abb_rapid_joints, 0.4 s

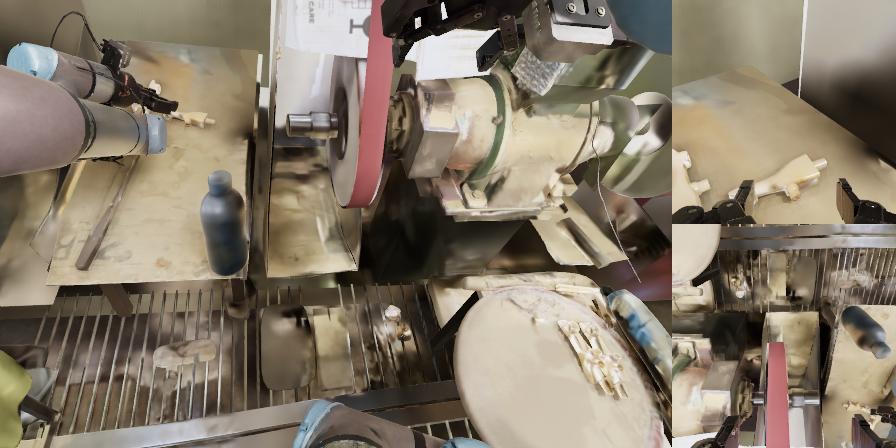R joints 67 -125 95 -86 -78 -21, 353 -174 534, 48 2 -87, -3 100 0, 88. L joints 89 -41 82 -177 -120 207, 850 225 111, 61 -50 -61, -63 -78 0, 68. Camera -6 5 722, 60 -20 -77, -12 -98 15
T_ROB_R: MoveAbsJ [67.3,-124.6,95.0,-86.5,-78.2,-21.2], vmax, fine, tool0;
T_ROB_R: g_MoveTo 87.6;
T_ROB_L: MoveAbsJ [89.4,-41.3,82.3,-176.7,-119.9,206.6], vmax, fine, tool0;
T_ROB_L: g_MoveTo 67.8;

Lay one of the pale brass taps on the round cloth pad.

T_ROB_L: MoveAbsJ [90.1,-38.5,75.1,-164.6,-124.2,217.6], vmax, fine, tool0;
T_ROB_L: g_MoveTo 74.9;
